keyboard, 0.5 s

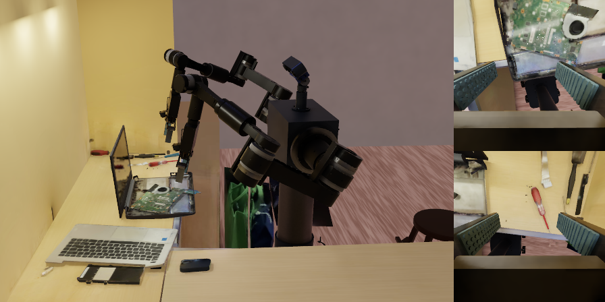R -260 698 2064, -21 98 -3, -17 -1 98, 84. L -163 703 1650, -22 98 -1, 10 3 100, 84. Base. Camera 832, 0 34 94, 100 0 0

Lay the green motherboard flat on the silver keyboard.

L> d29 f53 w109 i1 e10 l3
